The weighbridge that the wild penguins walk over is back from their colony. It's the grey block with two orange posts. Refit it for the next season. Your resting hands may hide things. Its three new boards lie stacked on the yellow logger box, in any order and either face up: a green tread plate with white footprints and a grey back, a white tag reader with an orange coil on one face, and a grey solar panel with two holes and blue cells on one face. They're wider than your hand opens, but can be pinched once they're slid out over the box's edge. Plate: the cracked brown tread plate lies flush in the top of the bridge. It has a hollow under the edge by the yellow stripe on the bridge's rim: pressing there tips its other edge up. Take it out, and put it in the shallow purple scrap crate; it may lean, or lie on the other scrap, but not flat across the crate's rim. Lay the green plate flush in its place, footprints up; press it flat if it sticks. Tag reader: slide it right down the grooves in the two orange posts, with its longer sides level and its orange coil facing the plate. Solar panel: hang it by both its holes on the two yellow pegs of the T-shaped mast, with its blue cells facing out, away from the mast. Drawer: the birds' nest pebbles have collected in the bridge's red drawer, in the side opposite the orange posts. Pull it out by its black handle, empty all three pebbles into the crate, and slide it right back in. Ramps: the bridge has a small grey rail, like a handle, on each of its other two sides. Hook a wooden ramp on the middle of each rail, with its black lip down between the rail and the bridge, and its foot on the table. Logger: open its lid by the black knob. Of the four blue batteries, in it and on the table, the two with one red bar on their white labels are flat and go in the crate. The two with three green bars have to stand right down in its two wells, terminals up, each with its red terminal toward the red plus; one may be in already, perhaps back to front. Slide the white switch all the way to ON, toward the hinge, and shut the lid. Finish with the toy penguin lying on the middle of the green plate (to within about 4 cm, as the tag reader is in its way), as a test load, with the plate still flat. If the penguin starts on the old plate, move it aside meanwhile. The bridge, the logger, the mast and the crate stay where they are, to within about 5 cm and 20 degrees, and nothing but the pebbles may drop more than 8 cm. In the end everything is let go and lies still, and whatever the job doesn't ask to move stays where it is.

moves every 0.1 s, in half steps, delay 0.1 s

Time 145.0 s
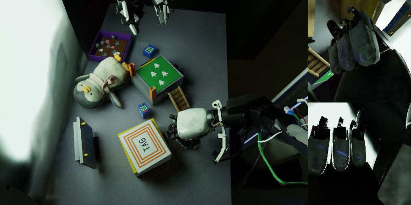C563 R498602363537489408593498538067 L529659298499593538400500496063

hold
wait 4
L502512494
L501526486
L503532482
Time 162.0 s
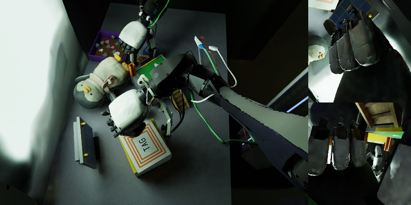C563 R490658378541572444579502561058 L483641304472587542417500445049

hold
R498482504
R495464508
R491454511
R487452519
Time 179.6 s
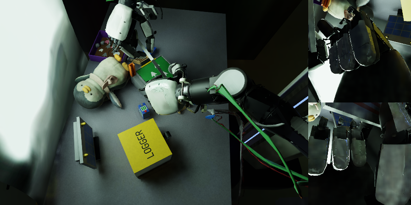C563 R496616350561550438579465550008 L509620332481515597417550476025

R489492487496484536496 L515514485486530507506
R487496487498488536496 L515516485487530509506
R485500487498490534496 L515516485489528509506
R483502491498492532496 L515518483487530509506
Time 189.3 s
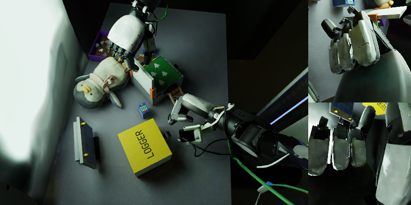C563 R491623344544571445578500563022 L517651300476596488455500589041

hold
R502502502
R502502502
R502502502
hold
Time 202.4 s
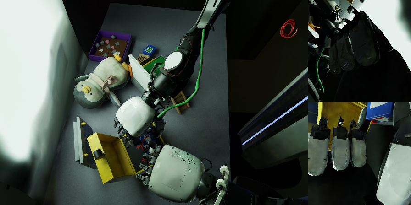C563 R496645293532572438589500546039 L506623272494567574407469521035

R498490500
R498492500
R498492500
R498492498
R498494498
R498494498
R498496498
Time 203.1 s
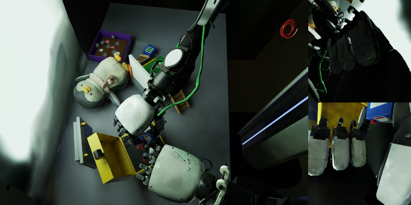C563 R496644293532571437589500545039 L506623272494567574407469521035

R498496500
hold
hold
hold
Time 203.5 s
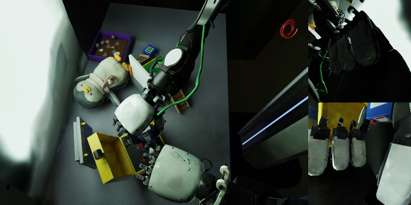C563 R495644293532571437589500545039 L506623272494567574407469521035

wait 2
R519480515504508494490
R538460530505518488490
R549438555509516491490
R553432577512510495490
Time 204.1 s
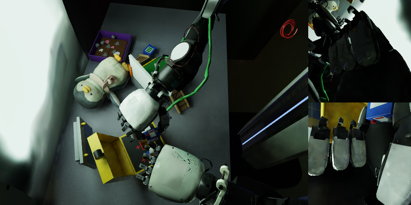C563 R501638296531571437592495540039 L506623272494567574407469521035

R541444584510504497490
R525460581508500502490
R521466575508500502490
R515476551
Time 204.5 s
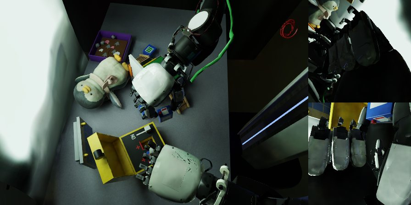C563 R509628309531575442592492538039 L506623272494567574407469521035

R511480551504500502490
R512482563506498502490
R515476573504498500490
R505484556
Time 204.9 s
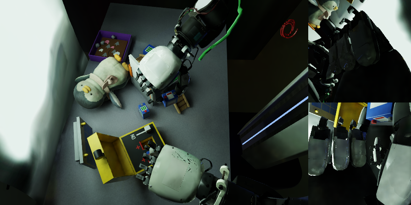C563 R512623319531578445591492540039 L506623272494567574407469521035

R498492560504504502490
R498496570506504504490
R499494576504502504490
R496496558
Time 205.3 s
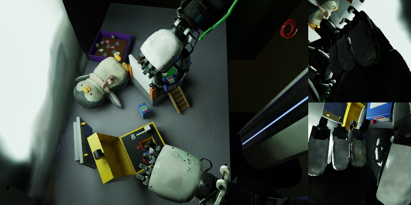C563 R513621331530580448592492539039 L506623272494567574407469521035

R486502559506506504490
R478508565508506507490
R474510570511506509490
R479508555508504507490
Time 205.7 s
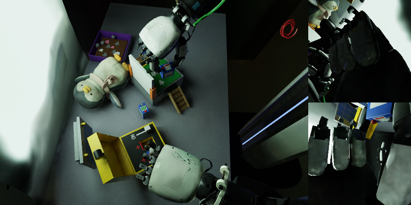C563 R510621342525583450593494537039 L506623272494567574407469521035

R477512556508506505490
R472516560512506507490
R464518566515506509490
R473514552510506507490
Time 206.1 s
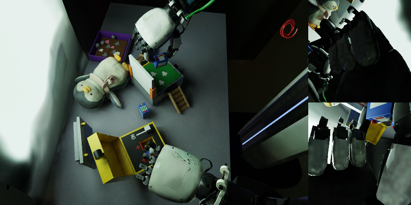C563 R505623353519588456594497534039 L506623272494567574407469521035

R469516552510506507490
R463520556515504509490
R458522565517506509490
R469516550512506505490
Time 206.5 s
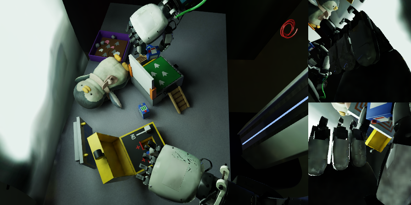C563 R499625363512592462595500531039 L506623272494567574407469521035

R467518546514506505490
R459522551518506507490
R452526559520506507490
R466520540514504505490
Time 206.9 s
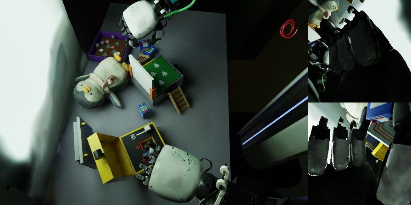C563 R491629373507596472596501527039 L506623272494567574407469521035

R464522534516504503490
R454528539522504505490
R449532543524504505490
R464524530518502503490
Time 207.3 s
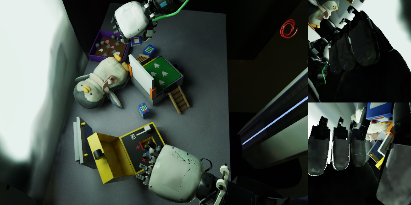C563 R483633382503599484597501523039 L506623272494567574407469521035

R462524528518504503490
R454528533522504505490
R446532541526504504490
R466522526518502503490
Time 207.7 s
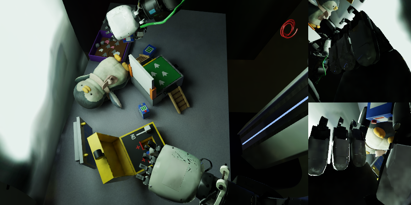C563 R475637389500600497598501520039 L506623272494567574407469521035

R465522522518502503490
R456528531524504505490
R448532537526506504490
R450534539528506504490
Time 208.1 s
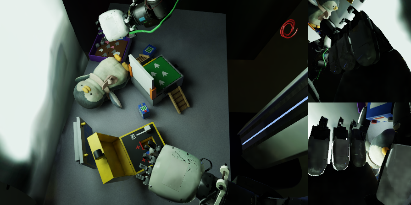C563 R467641396497599511598501517039 L506623272494567574407469521035

R454530531526504504490
R469524516518500501490
R486530501508498500490
R496536496
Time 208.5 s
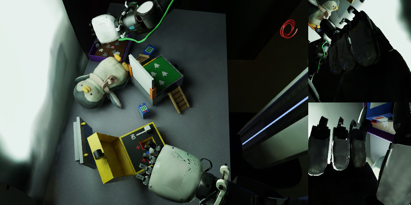C563 R459646402495597525599501515039 L506623272494567574407469521035

R500536498
R502530500
R500520500
R500518502
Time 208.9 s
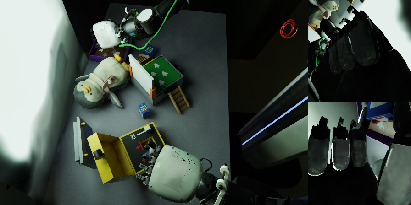C563 R459652402495597525599501515039 L506623272494567574407469521035

R500518502
R502518504
R500518502
R500518502
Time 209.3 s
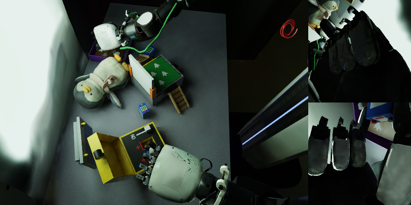C563 R459655402495597525599501515039 L506623272494567574407469521035

R500512502
R502506502
R502504502
R500504502
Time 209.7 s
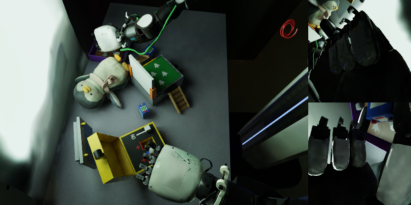C563 R459656402495597526599501515039 L506623272494567574407469521035

R500504502
R502504502
hold
hold
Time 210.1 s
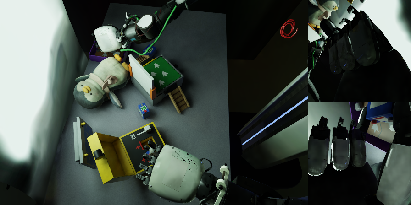C563 R459656402495596526599501515039 L506623272494567574407469521035

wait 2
R500500500500500500520
R500500500500500500520
R500500500500500500516
R500500500500500500510
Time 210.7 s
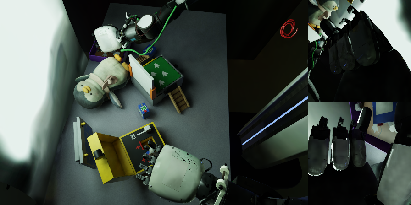C563 R459656402495596526599501515042 L506623272494567574407469521035

R500500500500500500507
R500500500500500500506
R500500500500500500505
hold
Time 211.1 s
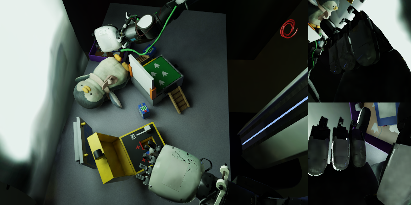C563 R459656402495596526599501515048 L506623272494567574407469521035

R500472496
R500444492
R494426466500504502500
R489420455504506504500
R488424429506506504505
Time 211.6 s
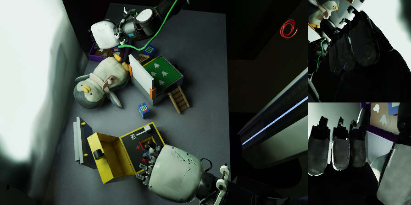C563 R458646399495595530599500514048 L506623272494567574407469521035

R488430403504504504505
R489436382498502504506
R491442380494502504505
R496458396488504505505
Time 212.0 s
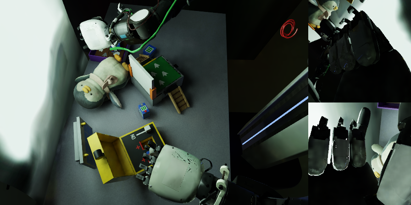C563 R456632384494594533599503511049 L506623272494567574407469521035

R498474408484504503505
R501482416482504503505
R503490446488502501505
R507492445488500499505
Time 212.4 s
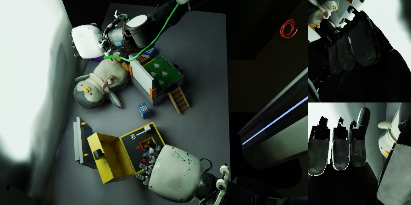C563 R455627367492597524599506508050 L506623272494567574407469521035

R514496435482504499505
R516494427480504499505
R511494445488500499500
R516498443488500499505
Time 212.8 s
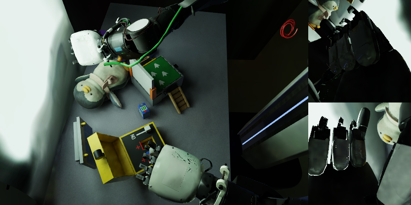C563 R457626357493599514600506505051 L506623272494567574407469521035

R522502437484502497505
R526500430484502495500
R517498449490500497500
R521500445488500497505
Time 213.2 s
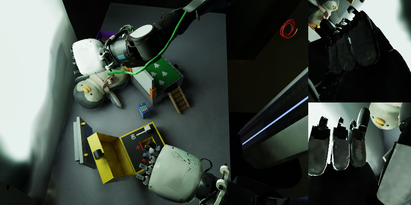C563 R461627346495600505600504503052 L506623272494567574407469521035

R526504438484500495500
R530504430484500495500
R521500451490500497500
R523500446490498497500
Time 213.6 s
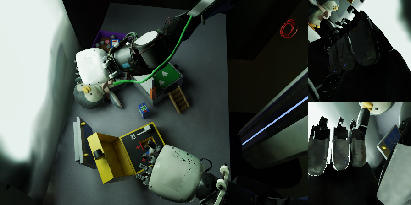C563 R466628336498600495600502503053 L506623272494567574407469521035

R528504438484500495500
R532504432482500495500
R523502452490498497500
R523502450488498497505
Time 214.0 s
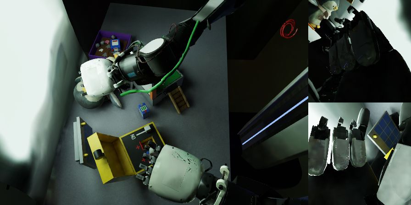C563 R470629325501599485600499502053 L506623272494567574407469521035

R528506440482498495505
R534508432480496495505
R525504450488496497500
R527510452486492497505
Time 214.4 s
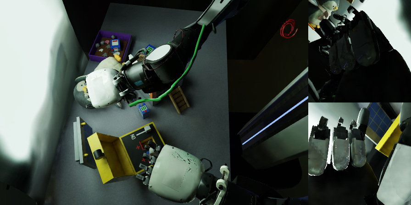C563 R475631315504597475600497503053 L506623272494567574407469521035

R533516444480492495505
R534516442478490495500
R535524446474488496500
R537530448470484496500
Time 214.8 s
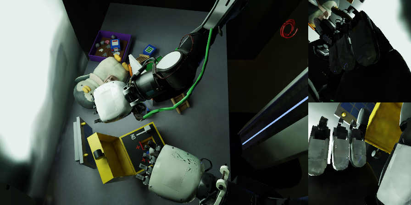C563 R482633303508591460599496509054 L506623272494567574407469521035

R520520475482488499500
R519518483484486499500
R522520475476484497500
R530520470470478496500
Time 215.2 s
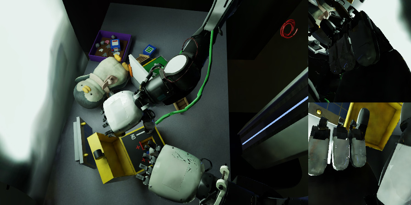C563 R487637295514583446598496519054 L506623272494567574407469521035

R533524476472478496500
R519516491484486499500
R512512495488488499500
R513510491486488497500
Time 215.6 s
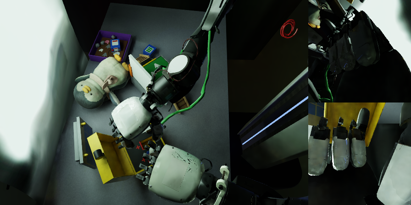C563 R493641290524573436595498532054 L506623272494567574407469521035

R515510489486486499500
R514512493488488499500
R508506498494494498500
R506504500496496498500
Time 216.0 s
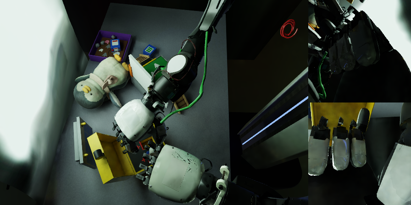C563 R496643287530566431592499539054 L506623272494567574407469521035

R508504498494494498500
R512506495492492498500
R512508497492492498500
R510508499496492498500
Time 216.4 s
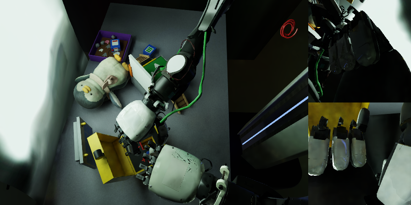C563 R498643286533562429590500543054 L506623272494567574407469521035

R504504502
hold
hold
hold
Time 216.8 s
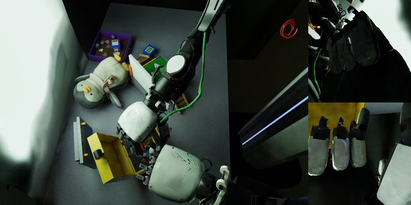C563 R499644286536561430589500546054 L506623272494567574407469521035

R500514498
R503530492
R503538492
R509538489
R511528485
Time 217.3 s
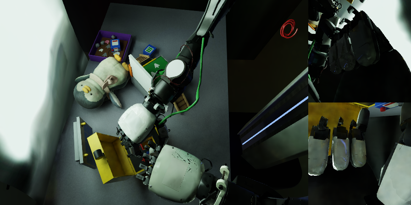C563 R498649286535561429590500544054 L506623272494567574407469521035

R507526488
R503518492
R504512496
R502504496500500500460
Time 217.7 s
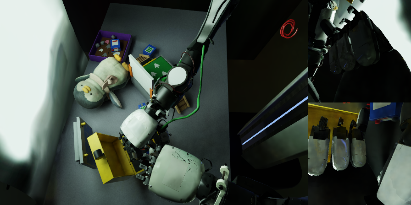C563 R499653284535561429589500545054 L506623272494567574407469521035

R502504498500500500460
R504504498500500500460
R500504500500500502465
R500504500500500502465
